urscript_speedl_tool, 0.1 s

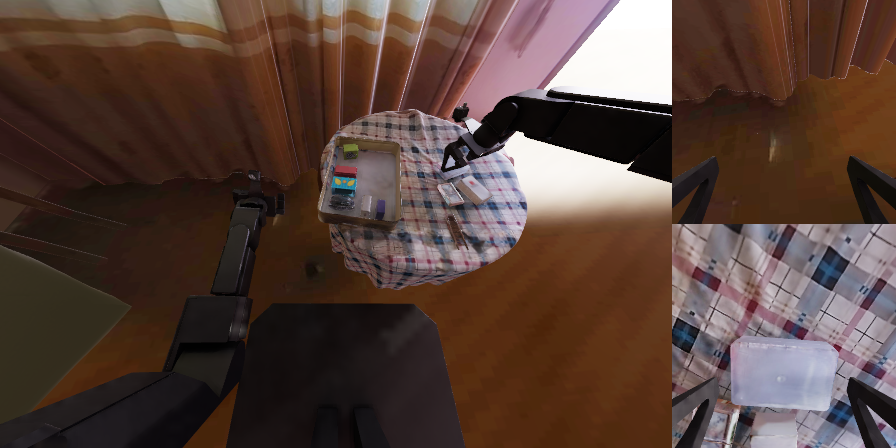R 353 380 423, -9 98 18, 88 0 47, 98. L -237 500 398, -8 51 86, 99 14 1, 99. Base. Camera 418, 0 87 50, 100 0 0

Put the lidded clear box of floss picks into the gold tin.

speedl(in_tool([0.009, 0.006, 0.023, -0.05, 0.06, 0.14]), a=5) # right
rq_move(0) # right
speedl(in_tool([0.000, 0.000, 0.000, 0.00, 0.00, 0.00]), a=5) # left
rq_move(2) # left
set_base([0.000, 0.000, 0.00])
